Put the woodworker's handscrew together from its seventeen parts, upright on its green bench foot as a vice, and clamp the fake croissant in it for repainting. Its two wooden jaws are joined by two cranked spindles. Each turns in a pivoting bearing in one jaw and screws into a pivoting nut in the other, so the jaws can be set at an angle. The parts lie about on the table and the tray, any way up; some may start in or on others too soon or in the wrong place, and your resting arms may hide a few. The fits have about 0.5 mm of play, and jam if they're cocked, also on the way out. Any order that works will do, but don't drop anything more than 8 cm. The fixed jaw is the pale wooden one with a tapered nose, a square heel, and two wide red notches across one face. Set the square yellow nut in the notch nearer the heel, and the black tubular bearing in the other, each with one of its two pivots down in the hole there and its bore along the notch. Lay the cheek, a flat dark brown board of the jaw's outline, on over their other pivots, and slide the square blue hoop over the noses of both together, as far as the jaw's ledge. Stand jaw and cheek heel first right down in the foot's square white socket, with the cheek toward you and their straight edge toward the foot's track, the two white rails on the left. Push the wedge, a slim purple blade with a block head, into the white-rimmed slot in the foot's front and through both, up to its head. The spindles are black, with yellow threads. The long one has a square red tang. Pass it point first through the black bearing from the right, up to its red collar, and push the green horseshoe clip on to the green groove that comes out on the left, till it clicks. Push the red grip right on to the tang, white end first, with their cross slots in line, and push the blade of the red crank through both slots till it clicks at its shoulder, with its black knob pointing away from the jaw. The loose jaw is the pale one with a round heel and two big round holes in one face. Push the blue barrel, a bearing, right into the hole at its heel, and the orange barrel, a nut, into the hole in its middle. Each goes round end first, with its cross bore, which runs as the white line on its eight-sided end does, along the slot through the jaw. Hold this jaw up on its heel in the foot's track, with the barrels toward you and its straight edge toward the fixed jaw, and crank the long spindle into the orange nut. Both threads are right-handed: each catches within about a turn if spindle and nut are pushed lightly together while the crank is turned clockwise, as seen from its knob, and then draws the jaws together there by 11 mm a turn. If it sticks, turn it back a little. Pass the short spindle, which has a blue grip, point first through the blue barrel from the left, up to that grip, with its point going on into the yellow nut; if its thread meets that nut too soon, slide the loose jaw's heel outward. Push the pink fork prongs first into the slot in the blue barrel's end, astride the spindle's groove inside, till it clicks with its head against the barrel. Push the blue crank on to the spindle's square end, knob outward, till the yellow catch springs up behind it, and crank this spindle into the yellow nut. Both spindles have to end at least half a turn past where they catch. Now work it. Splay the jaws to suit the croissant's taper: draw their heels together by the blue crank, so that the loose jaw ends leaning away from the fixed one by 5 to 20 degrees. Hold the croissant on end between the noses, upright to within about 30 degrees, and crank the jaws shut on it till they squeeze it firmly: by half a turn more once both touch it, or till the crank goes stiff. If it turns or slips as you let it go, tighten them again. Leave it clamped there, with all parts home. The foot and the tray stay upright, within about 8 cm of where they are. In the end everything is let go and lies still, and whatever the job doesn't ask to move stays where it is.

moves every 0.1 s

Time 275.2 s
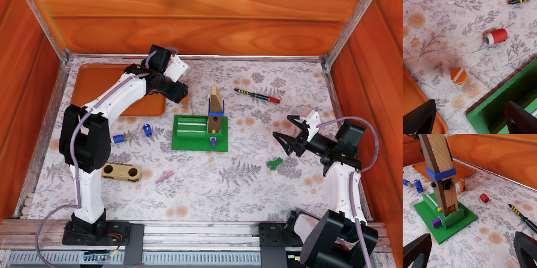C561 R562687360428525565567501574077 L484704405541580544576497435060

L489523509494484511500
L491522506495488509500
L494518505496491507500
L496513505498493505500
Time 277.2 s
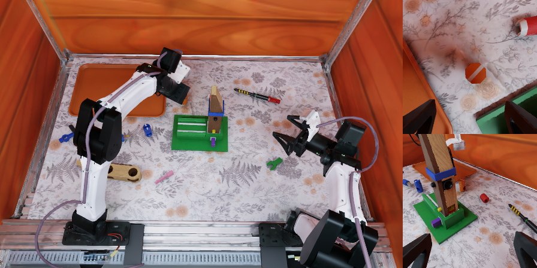C561 R562687360428525565567501574077 L482715410524587544585502448060

L501498501
L501498502
L501498501
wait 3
L504505502501499499500
L507510504501497499500
L509517507501496499500
L509523507499496500500
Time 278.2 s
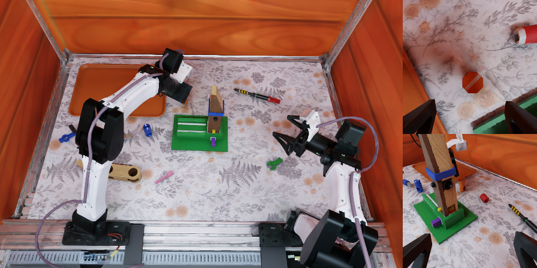C561 R562687360428525565567501574077 L484717411525586545586502450060

L506521507499497500500
L504516508
L502509508
L503507508
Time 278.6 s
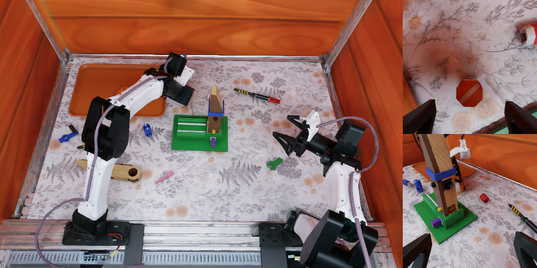C561 R562687360428525565567501574077 L486722413524586545587501451060

L502507507
L501507505
L501508504
L501509504
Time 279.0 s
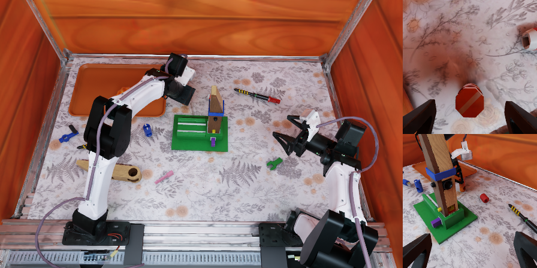C561 R562687360428525565567501574077 L486724415524586545587501451060

L501508504
L500507502
L500504501
L500502501
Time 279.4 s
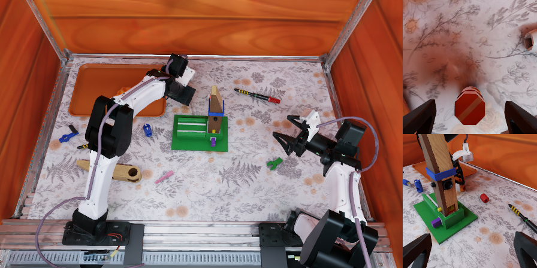C561 R562687360428525565567501574077 L487725415524586546587501451060

L499502501
L500503500
L499503500
L499503500
L500502499
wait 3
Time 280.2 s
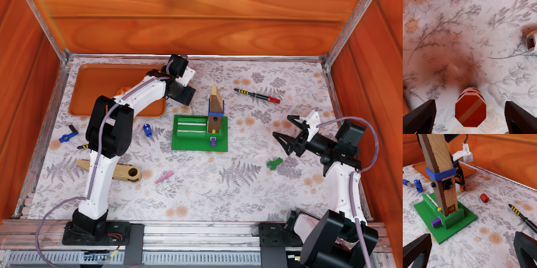C561 R562687360428525565567501574077 L486726416524586546587502452060

L500501499500500500460
L500501500500500500460
L499501499500500501460
L499501499500500501476
